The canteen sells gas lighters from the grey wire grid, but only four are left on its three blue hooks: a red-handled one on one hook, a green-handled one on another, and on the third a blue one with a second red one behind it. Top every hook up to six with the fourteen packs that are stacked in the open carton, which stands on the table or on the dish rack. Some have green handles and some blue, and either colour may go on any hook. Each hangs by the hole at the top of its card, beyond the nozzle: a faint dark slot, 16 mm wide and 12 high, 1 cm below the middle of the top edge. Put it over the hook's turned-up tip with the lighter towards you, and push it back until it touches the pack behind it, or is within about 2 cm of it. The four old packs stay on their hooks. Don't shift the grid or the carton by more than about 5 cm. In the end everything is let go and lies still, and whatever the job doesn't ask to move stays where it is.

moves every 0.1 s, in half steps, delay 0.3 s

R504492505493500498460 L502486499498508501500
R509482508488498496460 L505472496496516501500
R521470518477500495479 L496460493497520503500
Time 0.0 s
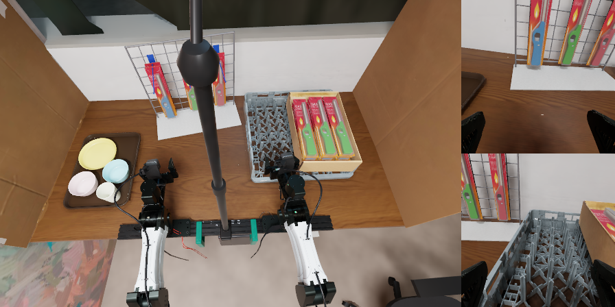C560 R550695363481504598598494519092 L429703358490514599599488512091

R525450523475500494500 L495438491504524505500
R531446530470500493500 L485436488509522508500
R535450535470500491500 L482440489514524510500
R540450539470500491500 L477448487514520510500
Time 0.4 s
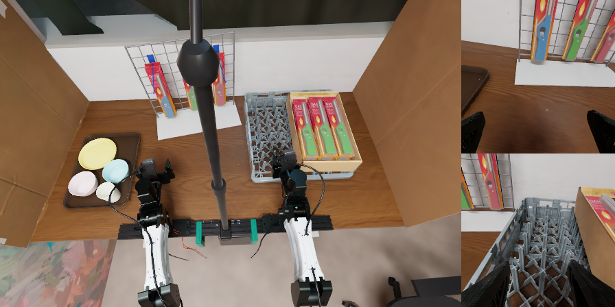C560 R554697365486517598599495515051 L424702357490519598598487513091

R545450540470500491500 L476454485512518511500
R550452542468500492500 L478466484506512506500
R556452547470498491500 L475476487503506503500
R561454549468498492500 L489474493504506507500
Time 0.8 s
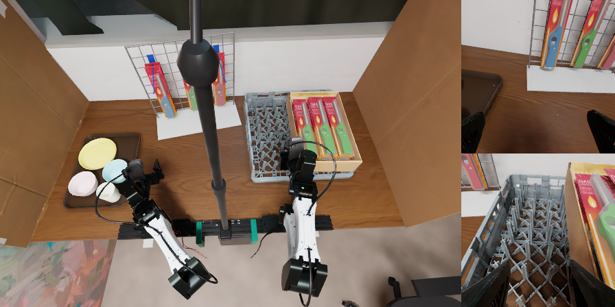C560 R562694370492542590599497510051 L415698354488516598598487514091

R565458550468498492500 L502470499505508509500
R569460549469498489500 L507464502508508512500
R575464549468500487500 L505466503506506513500
R557464538483498487500 L503468501506504511500
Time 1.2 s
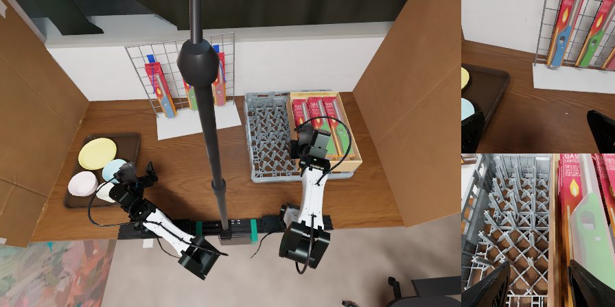C560 R573693375495565575600499507051 L410699352488518598597483515091

R563468538481500487500 L503468501506504511500
R571474536472500490500 L501474502505502509500
R561476537480500492500 L501484502504502505500
R565480537480500492500 L500492500
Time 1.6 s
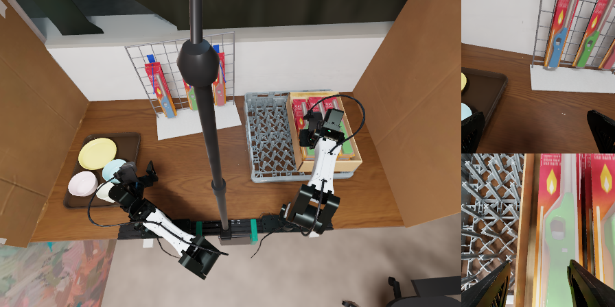C560 R582691381496580559600500506051 L410698352490516598598485513091

R563478532475500494500 L500496500
R560480535483500493500
R555488532483498493500
R548488524484498495500
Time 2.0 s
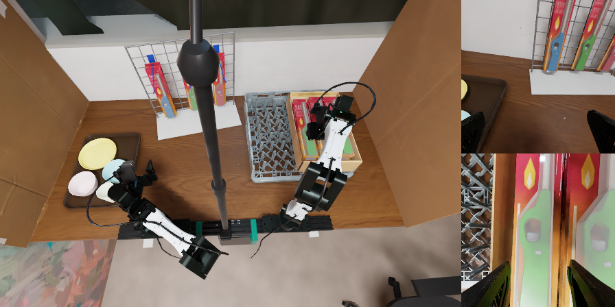C560 R591690384497590543600501505051 L411695352490514599599488512091

R550488530485498494500
R544492523487498494500
R537494522490498495500
R532492519492500496500
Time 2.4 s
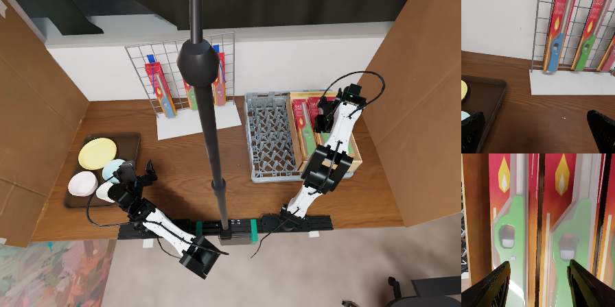C560 R598690388496595530600503504051 L411695352490514599599488511091

R530494520492500496500
R527496518493500498500
R525498517495498497500
R520494516496498499500
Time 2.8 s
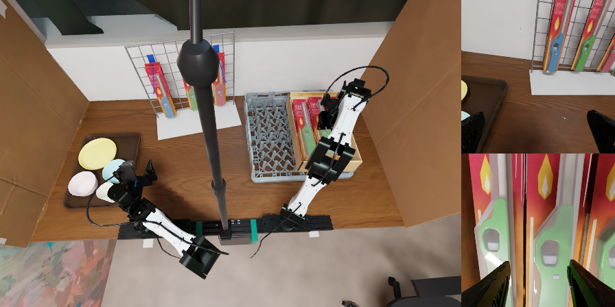C560 R603690390496597522600503504051 L411695352490514599599488511091

R515488514496498499500
R513490515
R513494513
R509496508
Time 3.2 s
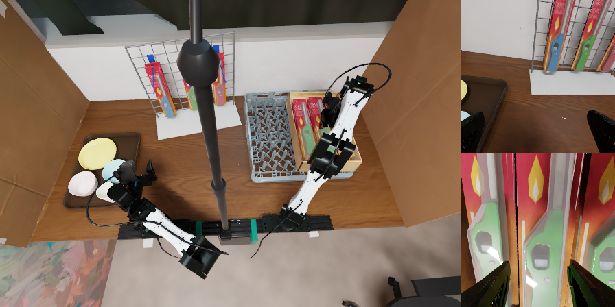C560 R605690391495598517600505504051 L411695352490514599599488511091

R509496508
R508496506
R509496508
R508500506
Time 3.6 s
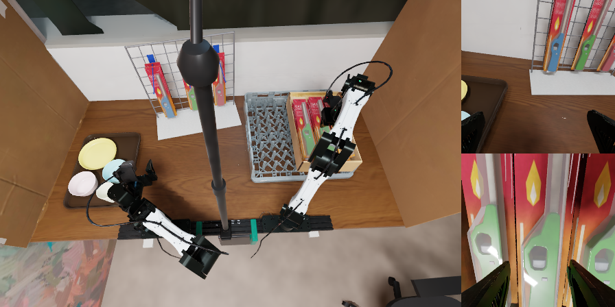C560 R605689392495598517600505504051 L411695352490514599599488511091

R505500503
hold
hold
hold
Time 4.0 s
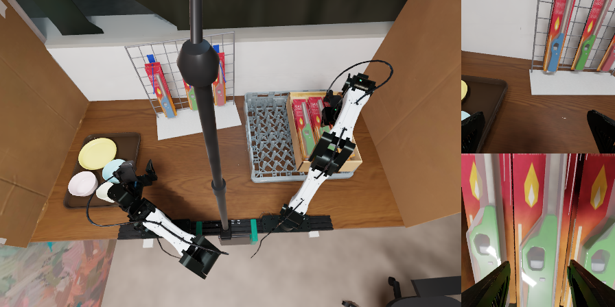C560 R606689392495598517600504504051 L411695352490514599599488511091

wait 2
R501504496498502501500
R501506489496502501500
R499508484494504502500
R497512480492504503500
R497514478491504503500
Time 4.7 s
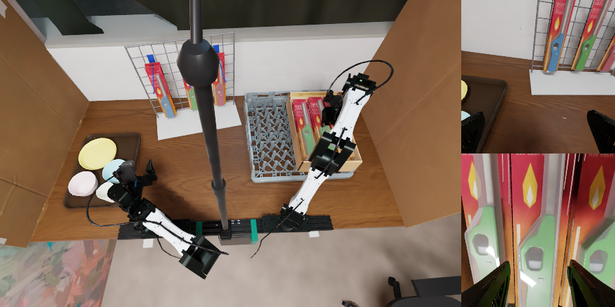C560 R606689393496598517600504504051 L411695352490514599599488511091

R494514477491504503500
R494514477493504504500
R494516475493504504500
R492512471493504504500
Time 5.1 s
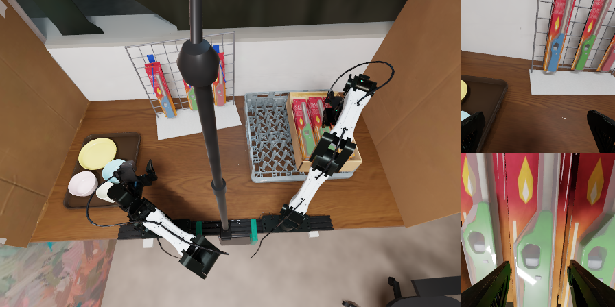C560 R607690391496599515600504503051 L411695352490514599599488511091

R493504473495504504500
R492496477
R492492482
R489490485
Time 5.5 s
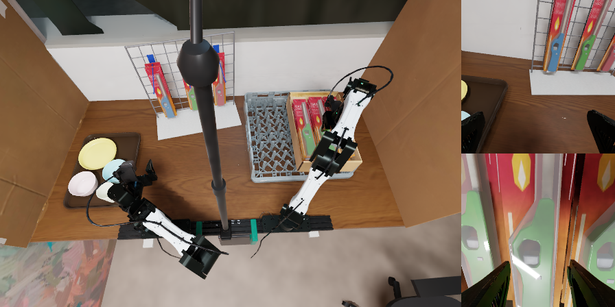C560 R607693389493599510600507502051 L411695352490514599599488511091

R489488487
R489488487
R489488487
R493488492
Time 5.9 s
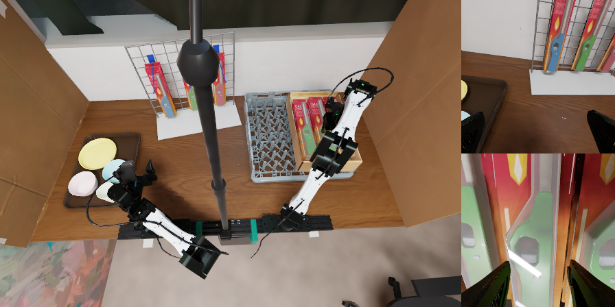C560 R608694388493599509600507501051 L411695352490514599599488511091

R497494497
hold
R499510503
R503512508
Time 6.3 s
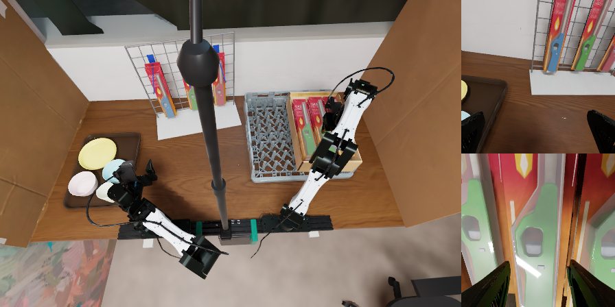C560 R607692386493599510600507501051 L411695352490514599599488511091

R503514509501500497500
R503516509
R499520504
R499514503
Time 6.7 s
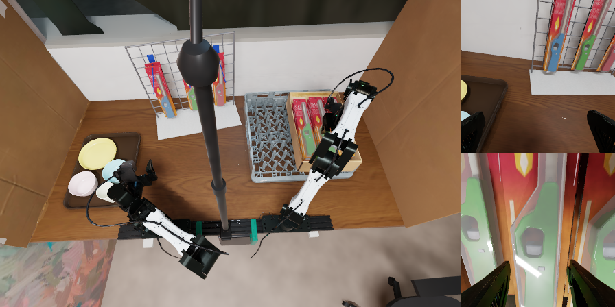C560 R607693386493599510600507501051 L411695352490514599599488511091

R498512501500502500489
R500510500500502500489
R499510503500502500495
R499510503
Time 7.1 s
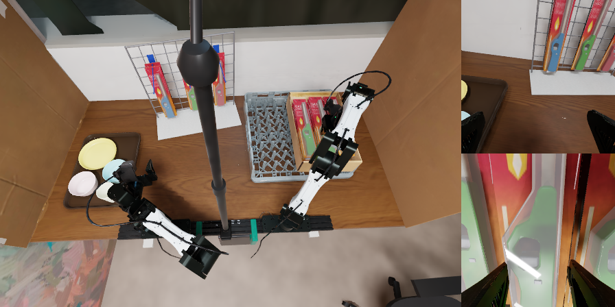C560 R607697387493599510600507501048 L411695352490514599599488511091

R498510501
R497510499498502501500
R494514496
R494518494495502504500
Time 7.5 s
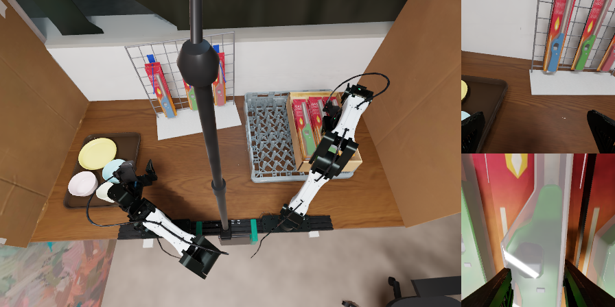C560 R607698387493599510600507501040 L411695352490514599599488511091

R494518494493502504500
R494516496493502504500
R497516497495500504500
R497516499495502504500
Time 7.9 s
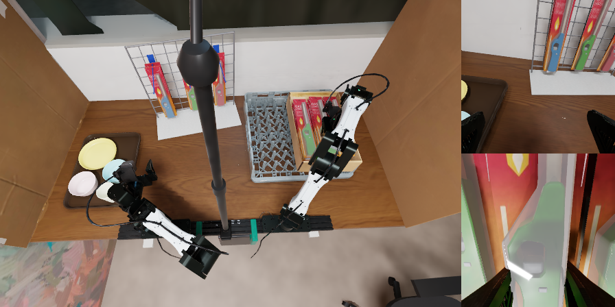C560 R607698386494599511600506501040 L411695352490514599599488511091

R495516497495500504500
R495516497495500504500
R497516497495500504500
R500500500500500500500
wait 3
R500506500493500504500
R501510502488500508500
R501502504493500504500
R503494509502498499500
R503494509504500499460
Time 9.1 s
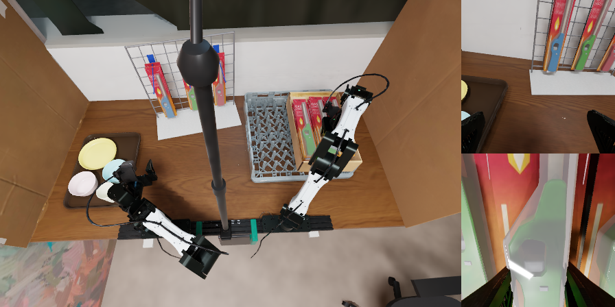C560 R606698385493599509600507501040 L411695352490514599599488511091

R503494509504500499460
R503494509504500499464
R503494509504500499464
R503494508504500499464
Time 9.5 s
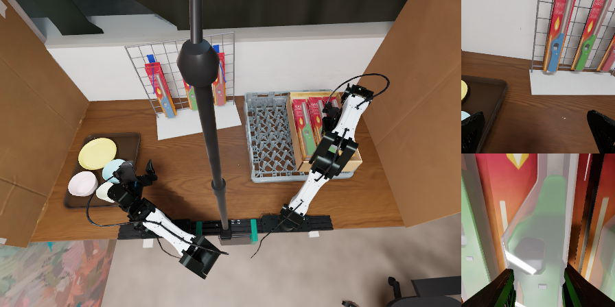C560 R606698385492599507600508500036 L411695352490514599599488511091

R504486511
R504476513502500499490
R500440513513500496490
R495410510525500494490
R472418511534500493490
R452426514540500495490
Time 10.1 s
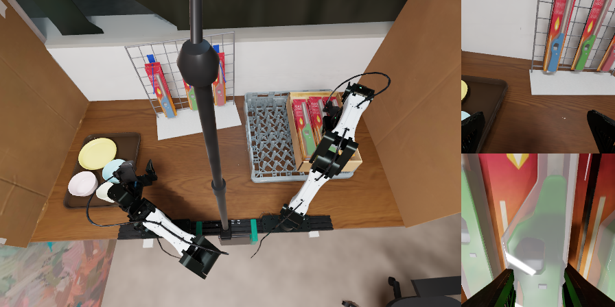C560 R606696385492599506600508500036 L411695352490514599599488511091

R427436507542500499490
R408450501538498506490
R411462500532500508490
R409468499531500511490
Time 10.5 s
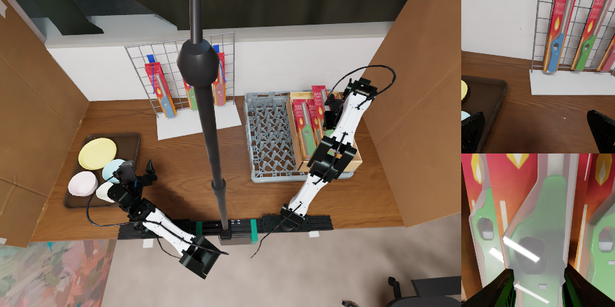C560 R603687387496598521600504501036 L411695352490514599599488511091

R407472499529500511490
R402474497528500514490
R402476497528500514490
R404480496528500514490
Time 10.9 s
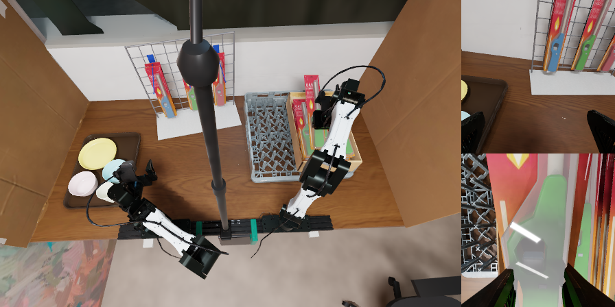C560 R590682387494592538600505503036 L411695352490514599599488511091

R406484495526502515490
R406492495527502512490
R408498497528504510490
R420502493524504509490
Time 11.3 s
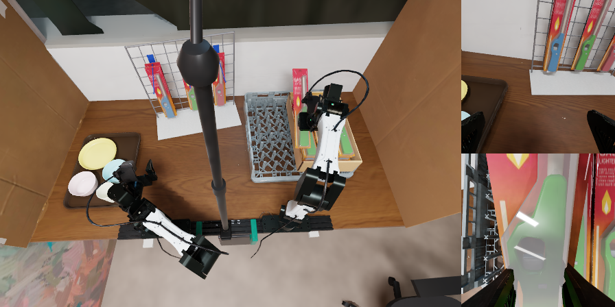C560 R575680388489585551599509507036 L411695352490514599599488511091

R429506494523506507490
R430510498526506508490
R431514495525504506490
R431516495527504506490
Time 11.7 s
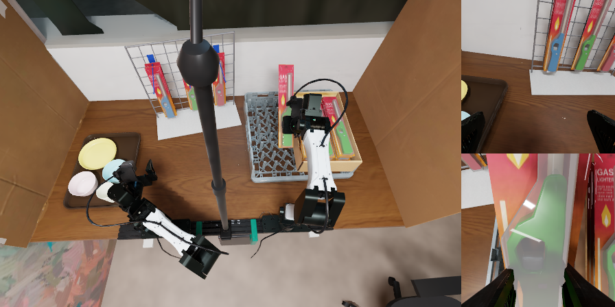C560 R558680389483575564599512512036 L411695352490514599599488511091

R432516497529504505490
R436516498527506506490
R442522498525506504490
R444528502525506504490
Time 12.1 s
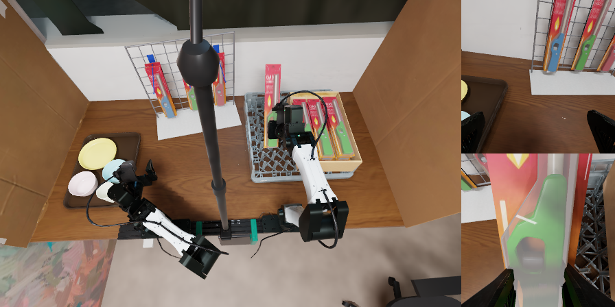C560 R544683389477562575597514518036 L411695352490514599599488511091

R446530503522506503490
R444530502524504503490
R440528503524504503490
R451530499519504500490
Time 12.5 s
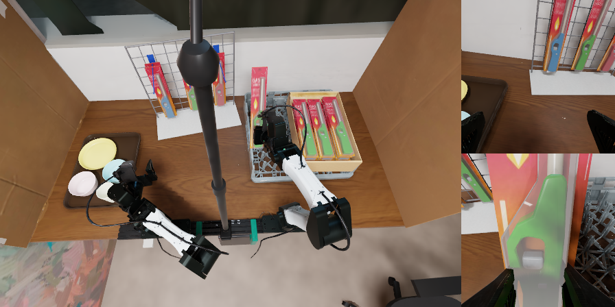C560 R530687390472549583596514524036 L411695352490514599599488511091

R452532501518504498490
R448528502522504497490
R456528502517504494490
R456534500517504494490
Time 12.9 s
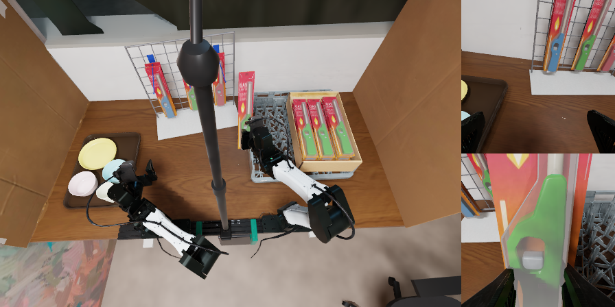C560 R517690390468535588595514529036 L411695352490514599599488511091

R449528504520502496490
R454528501517502494490
R453524503517502494490
R444508508520502497490
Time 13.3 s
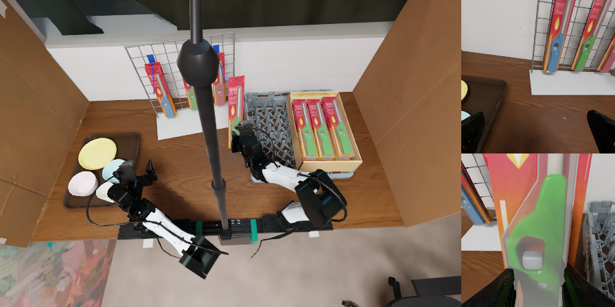C560 R506694391464523591593513533036 L411695352490514599599488511091

R430504513523502499490
R452494514518504498490
R448486515519502500490
R439486512522502503490
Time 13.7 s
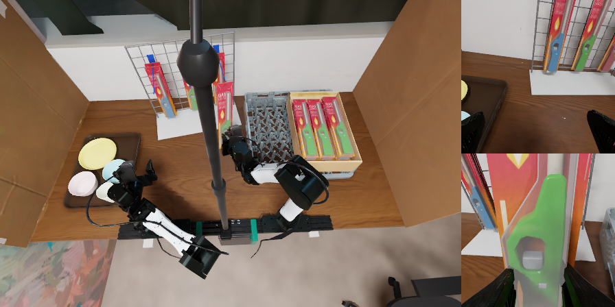C560 R496698391461514591592510537036 L411695352490514599599488511091

R419496510524498503490
R437502508516500499490
R440500509516500499490
R432490510518500503490
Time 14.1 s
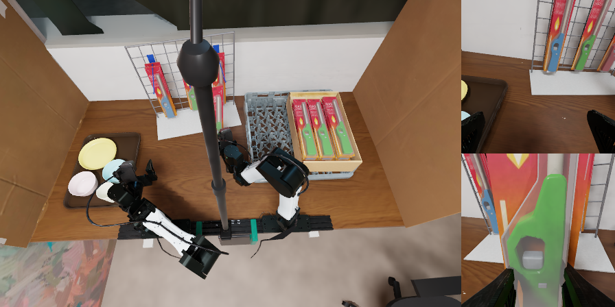C560 R485700392459505591591509540036 L411695352490514599599488511091

R417496509520498504490
R437496506515500501490
R437498506513500500490
R431492508513500502490
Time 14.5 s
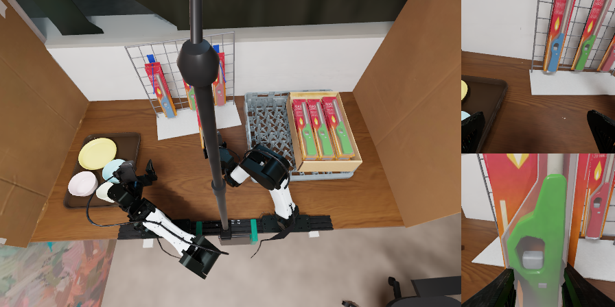C560 R474704392456499590590506544036 L411695352490514599599488511091

R416494507515498501490
R438494504511498501490
R439496506510500499490
R431496508508500499490
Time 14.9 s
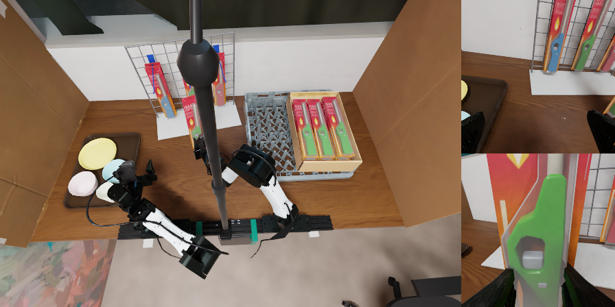C560 R462707393453495588588504547036 L411695352490514599599488511091

R416506507507498496490
R433506501507498496490
R440500503508498497490
R443496506506500500490
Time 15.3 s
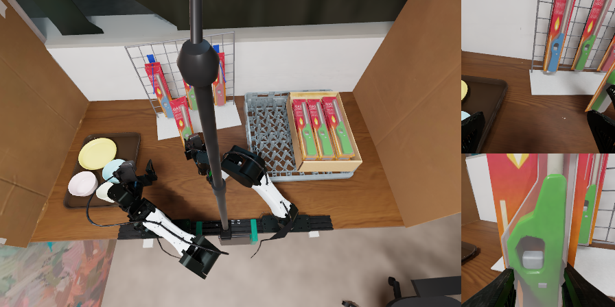C560 R451709394450493586587502550036 L411695352490514599599488511091

R441494505506498500490
R448494501506498500490
R460492501
R464472506508502504490
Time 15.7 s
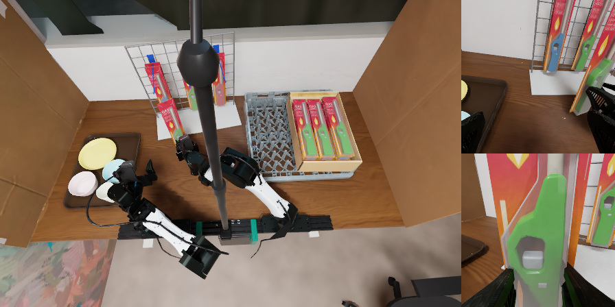C560 R441712394448494585585499553036 L411695352490514599599488511091

R462452513509502508490
R472452511509502508490
R483466506506502506490
R492484501
